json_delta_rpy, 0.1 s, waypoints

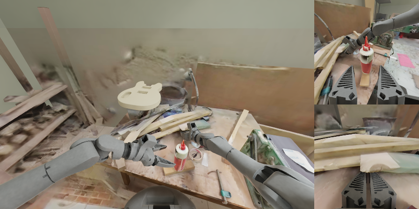R 567 -187 17, 76 22 -62, 27 -96 0, 12. L 252 -36 180, 27 -78 -57, -94 -33 0, 99. Base. Camera -111 25 740, 84 0 -55, 0 -100 0

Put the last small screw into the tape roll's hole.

{"right": {"position": {"x": -1.0, "y": 0.6, "z": -0.7}, "rotation": {"roll": -0.3, "pitch": 0.5, "yaw": 0.2}, "grip": 0.00}, "left": {"position": {"x": -0.1, "y": 0.2, "z": -0.3}, "rotation": {"roll": 0.0, "pitch": 0.7, "yaw": -0.1}}, "base": {"forward": -0.1, "left": -0.1, "turn_left": 0.1}}
